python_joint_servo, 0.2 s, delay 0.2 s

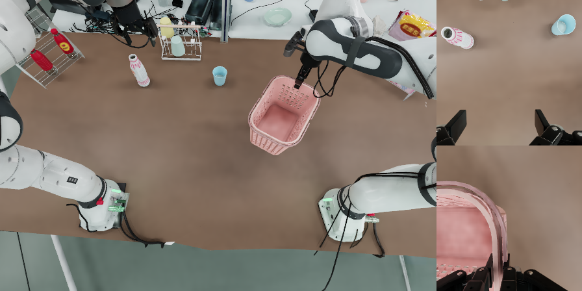R joints 20 -9 6 -123 8 109 -38, 417 -293 309, -11 6 -99, 87 -48 -13, 15. L joints -17 -9 -7 -107 -4 100 -18, 479 310 429, 1 -7 -100, -7 -100 7, 87. Camera -179 6 1063, 39 1 -92, 4 -100 0
right.servo_j([0.341, -0.163, 0.103, -2.147, 0.134, 1.900, -0.659])
right.gripper.move(0.015)
left.servo_j([-0.295, -0.149, -0.116, -1.859, -0.063, 1.754, -0.307])
left.gripper.move(0.087)

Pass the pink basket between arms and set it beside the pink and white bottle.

right.servo_j([0.353, -0.156, 0.159, -2.118, 0.176, 1.921, -0.303])
right.gripper.move(0.000)
left.servo_j([-0.329, -0.176, -0.163, -1.913, -0.089, 1.788, -0.409])
